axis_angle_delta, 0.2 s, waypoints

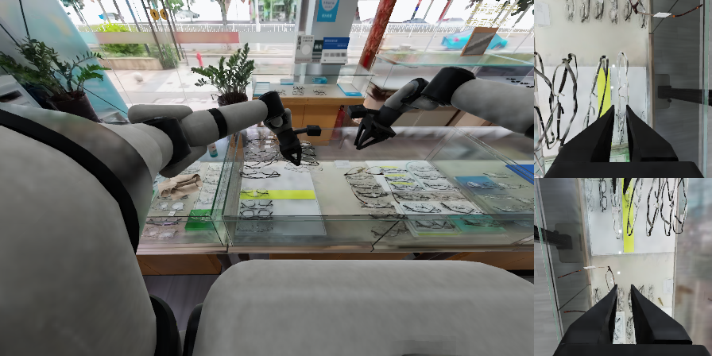R 542 -246 113, 4 34 -94, 100 -4 3, 20. L 542 -48 38, -15 -43 -89, -99 2 15, 17. Base. Camera 62 61 439, 70 0 -71, 0 -100 0

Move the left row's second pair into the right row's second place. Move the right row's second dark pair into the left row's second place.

right gripper: 2.1
left position: -0.1 0.0 -0.1; rotation: 0.44 0.13 -0.89 0.3; gripper: 1.8
base: 0.0 0.0 0.0
